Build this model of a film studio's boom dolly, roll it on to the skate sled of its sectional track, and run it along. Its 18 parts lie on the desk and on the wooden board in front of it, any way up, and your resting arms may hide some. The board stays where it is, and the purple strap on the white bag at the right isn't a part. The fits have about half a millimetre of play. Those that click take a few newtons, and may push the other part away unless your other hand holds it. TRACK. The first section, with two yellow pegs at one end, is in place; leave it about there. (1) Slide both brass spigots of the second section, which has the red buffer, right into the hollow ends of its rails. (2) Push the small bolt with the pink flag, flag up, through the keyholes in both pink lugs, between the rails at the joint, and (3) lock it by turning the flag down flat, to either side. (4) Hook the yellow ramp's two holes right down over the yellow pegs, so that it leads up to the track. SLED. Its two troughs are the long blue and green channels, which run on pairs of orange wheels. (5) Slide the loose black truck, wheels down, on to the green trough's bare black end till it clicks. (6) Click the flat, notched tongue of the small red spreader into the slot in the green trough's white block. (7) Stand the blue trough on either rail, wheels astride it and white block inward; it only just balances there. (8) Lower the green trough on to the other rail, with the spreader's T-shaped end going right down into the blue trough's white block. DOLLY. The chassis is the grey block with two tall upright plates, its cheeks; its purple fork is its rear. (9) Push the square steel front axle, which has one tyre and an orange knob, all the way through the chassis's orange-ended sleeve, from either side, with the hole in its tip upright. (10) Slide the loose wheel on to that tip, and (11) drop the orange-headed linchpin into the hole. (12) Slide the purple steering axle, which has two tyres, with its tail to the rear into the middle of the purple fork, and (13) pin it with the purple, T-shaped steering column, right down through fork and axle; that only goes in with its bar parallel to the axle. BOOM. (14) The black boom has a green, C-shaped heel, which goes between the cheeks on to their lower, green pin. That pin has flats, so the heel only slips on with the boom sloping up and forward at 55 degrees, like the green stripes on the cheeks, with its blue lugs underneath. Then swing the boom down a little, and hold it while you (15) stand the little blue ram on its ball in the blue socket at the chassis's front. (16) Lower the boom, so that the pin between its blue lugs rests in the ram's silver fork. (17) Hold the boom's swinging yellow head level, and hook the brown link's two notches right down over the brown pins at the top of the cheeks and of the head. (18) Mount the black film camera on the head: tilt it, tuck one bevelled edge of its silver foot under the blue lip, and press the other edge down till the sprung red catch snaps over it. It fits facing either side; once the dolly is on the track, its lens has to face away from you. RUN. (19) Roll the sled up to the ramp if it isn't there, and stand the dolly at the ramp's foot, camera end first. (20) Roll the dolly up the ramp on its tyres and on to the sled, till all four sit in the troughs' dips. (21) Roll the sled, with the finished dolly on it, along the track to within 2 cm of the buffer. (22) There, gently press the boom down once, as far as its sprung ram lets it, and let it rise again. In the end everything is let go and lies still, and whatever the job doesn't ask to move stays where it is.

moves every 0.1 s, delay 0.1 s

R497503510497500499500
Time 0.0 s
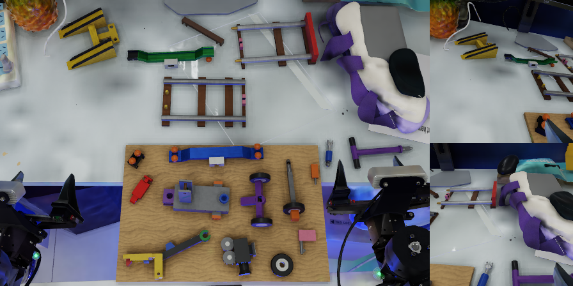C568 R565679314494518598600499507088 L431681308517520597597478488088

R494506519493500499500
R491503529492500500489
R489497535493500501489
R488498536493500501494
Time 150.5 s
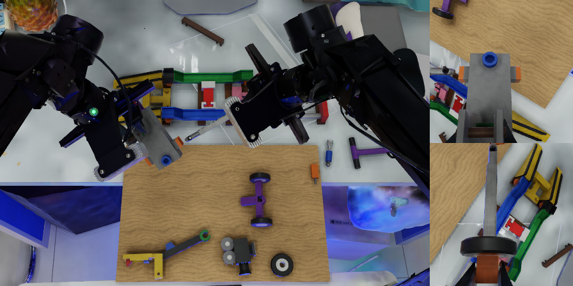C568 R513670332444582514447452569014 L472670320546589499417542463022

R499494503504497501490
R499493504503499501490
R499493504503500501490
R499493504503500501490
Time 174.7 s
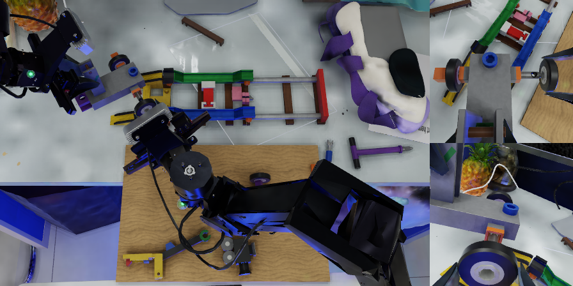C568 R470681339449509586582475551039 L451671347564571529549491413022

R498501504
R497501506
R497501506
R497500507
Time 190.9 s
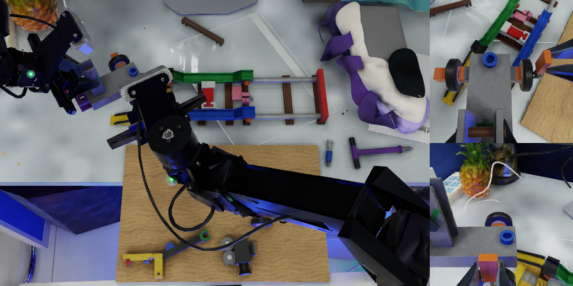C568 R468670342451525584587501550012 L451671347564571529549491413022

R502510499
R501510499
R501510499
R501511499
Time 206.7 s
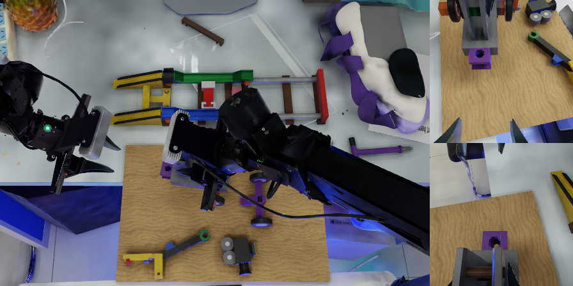C568 R487682312427567512517500599022 L461684314576564485480501402035

R529497493 L525509495502499503500
R539497493500499501490 L532512494502499503500
R525499494 L520507499502498502500
R524500492 L520507500502497501500
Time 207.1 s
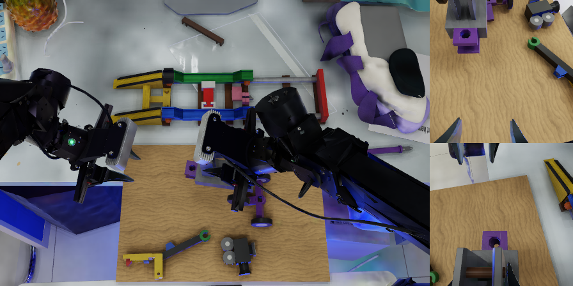C568 R498681311426566513517499599022 L469688311573566485479500402035

R529499490 L525509498502497500500
R539499490499499501490 L533511495502497500500
R524500491 L521506500503497500500
R523501490498497501490 L522505501503496498500
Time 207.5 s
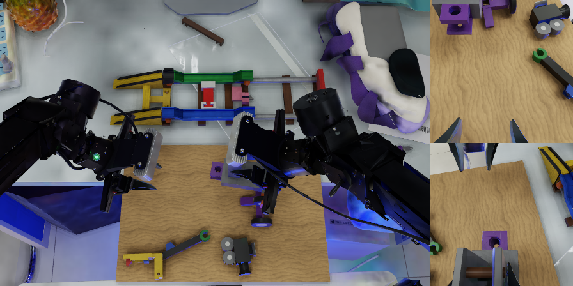C568 R509680310425565514517499599022 L478692309572568487481501402035

R529500488498497501490 L526508499502496497500
R538501487 L534510496502496497500
R523501488498497500490 L522504501502496498500
R522502487498497501490 L522505501501495496495
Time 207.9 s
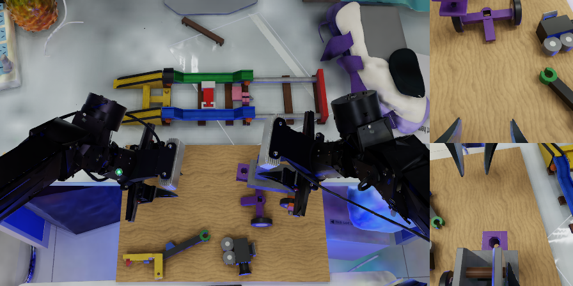C568 R520679309425565514517499599022 L487696307574567490484502401035

R528502486498497503490 L527509499501494495495
R536502485498498502490 L535511496501495493500
R521502486497497502490 L524504501501496495500
R512501487497497503490 L522502502501495494500
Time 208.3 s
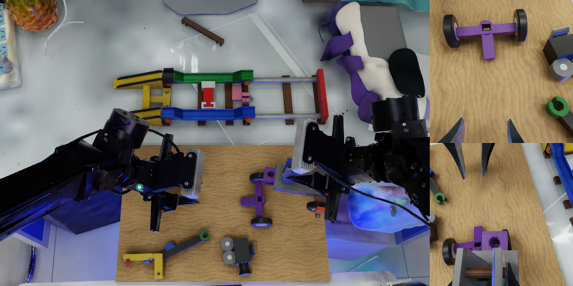C568 R532680307425565514517498599022 L496701305577563493489502401030

R509499490498497504490 L523504500500495494500
R510500491498499503490 L525505499500496493500
R507499491498499503490 L521502502500496493500
R504499492497499504490 L518500502501496494500
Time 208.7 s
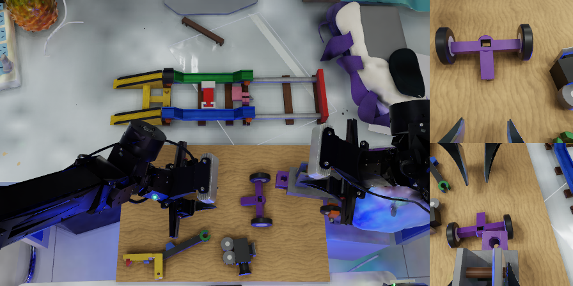C568 R537680306425564513516498599022 L504704303581559495493501400030

R501499492497499504490 L512498502501497496500
R498499493497499504490 L510498503501498496500
R497498494497499504490 L510499503501498496500
R497498493496499503490 L511499501500498496500
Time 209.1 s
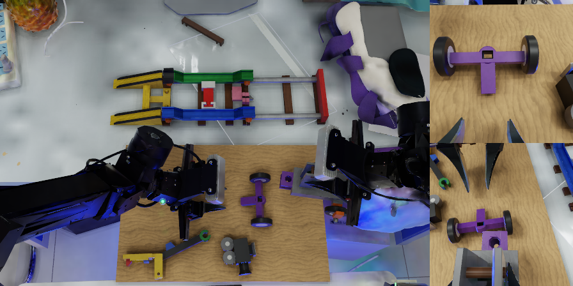C568 R539680306424563514515497599022 L507705303583556497496500400030

R497499493496499503490 L510498502501498496500
R497499494497499503490 L510498502501498496500
R497498496498499502490 L510499502501498496500
R498499497 L508497502501498497500
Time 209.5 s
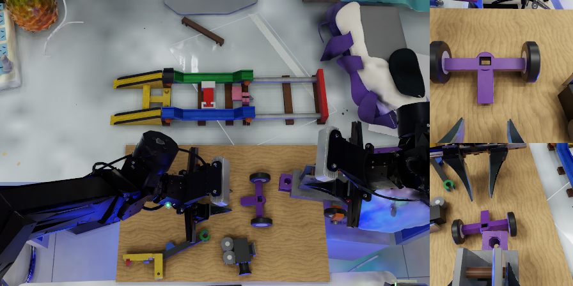C568 R538680305423563512514499599022 L510706303584554497497499400030

R499500498 L505496503501499498500
L504495503
L503495503
L503496503
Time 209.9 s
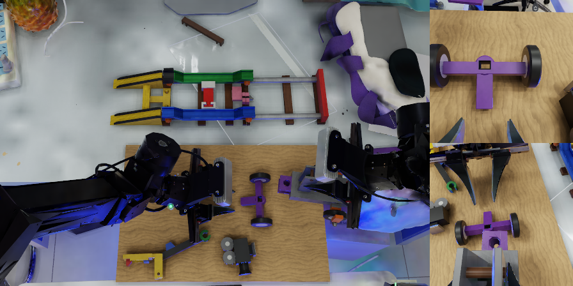C568 R538680304422562511514501599022 L511706303585553497498498400030

L503496503
L503496503
L502497502
hold
hold
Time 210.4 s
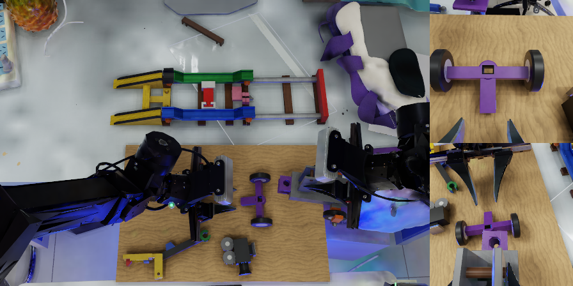C568 R538680304422562511514501599022 L512706303585552498498499400030

hold
L504502500
L508505500
L506504500
L505503500
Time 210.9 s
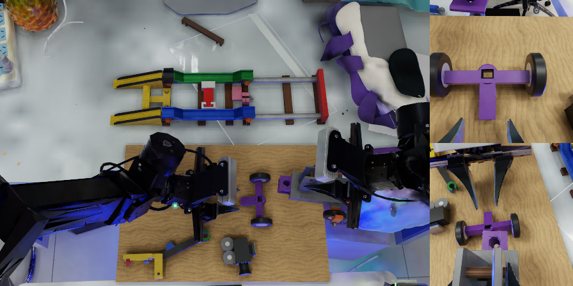C568 R538680304422562511514501599022 L513706303585552498498500400030

L506503500501499500500
L507504500
L507504501
L504503501
